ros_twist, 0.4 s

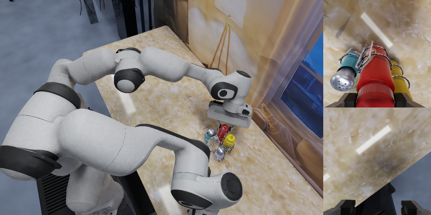R 285 -450 235, -20 17 -96, -64 -76 0, 52. L 626 -209 132, -31 -30 -90, 70 -72 0, 38. Camera 117 -565 1082, 25 52 -82, 90 -44 -1

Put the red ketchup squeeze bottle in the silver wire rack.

right_twist: {linear: {x: 0.000, y: 0.000, z: 0.000}, angular: {x: 0.00, y: 0.00, z: 0.00}}
right_gripper: {position: 0.052}
left_twist: {linear: {x: -0.002, y: 0.001, z: -0.001}, angular: {x: 0.00, y: 0.01, z: 0.01}}
left_gripper: {position: 0.051}
